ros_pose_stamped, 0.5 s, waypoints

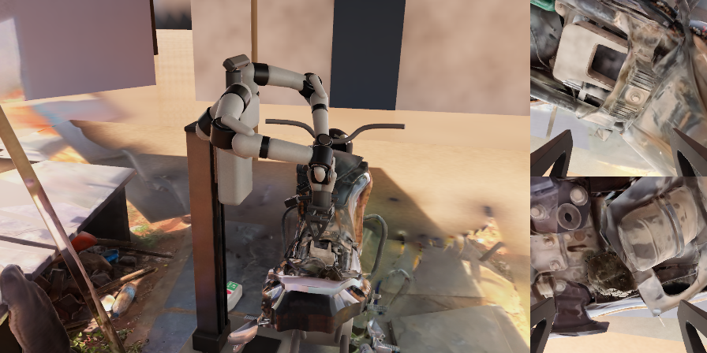R 435 -363 1021, 0 -17 -99, 0 99 -17, 89. L 376 40 929, -4 3 -100, -53 85 5, 71. Base. Camera 664 -1638 1674, -28 90 -34, 95 30 0
right_pose: {position: {x: 0.4353, y: -0.3634, z: 1.0208}, orientation: {x: 0.002, y: -0.996, z: 0.086, w: 0.001}}
right_gripper: {position: 0.0893}
left_pose: {position: {x: 0.3758, y: 0.0403, z: 0.9292}, orientation: {x: 0.275, y: -0.961, z: -0.020, w: 0.015}}
left_gripper: {position: 0.0712}
base: {forward: 0.0000, left: 0.0000, turn_left: 0.000}

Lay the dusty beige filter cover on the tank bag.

right_pose: {position: {x: 0.4352, y: -0.3635, z: 1.0208}, orientation: {x: 0.001, y: -0.996, z: 0.085, w: 0.001}}
right_gripper: {position: 0.0899}
left_pose: {position: {x: 0.3978, y: -0.0304, z: 0.8501}, orientation: {x: 0.063, y: -0.994, z: -0.061, w: 0.062}}
left_gripper: {position: 0.0719}
base: {forward: -0.0001, left: 0.0000, turn_left: 0.000}
